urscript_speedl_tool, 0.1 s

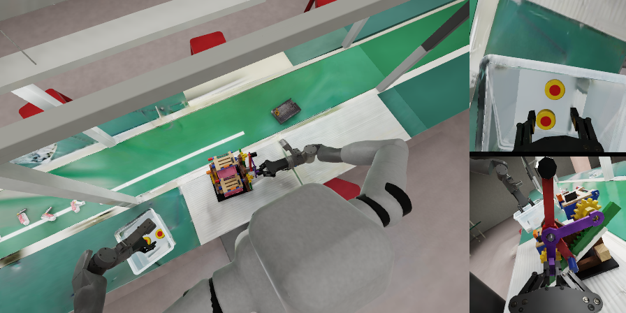R 110 914 205, -94 1 -33, -29 44 85, 8. L -359 926 -76, 17 96 21, 76 1 -65, 57. Camera 1014, 0 96 29, 100 0 0

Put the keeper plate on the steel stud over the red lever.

speedl(in_tool([-0.001, -0.001, 0.013, 0.00, 0.00, 0.00]), a=5) # right
rq_move(255) # right
speedl(in_tool([0.000, 0.000, 0.000, 0.00, 0.00, 0.00]), a=5) # left
rq_move(54) # left
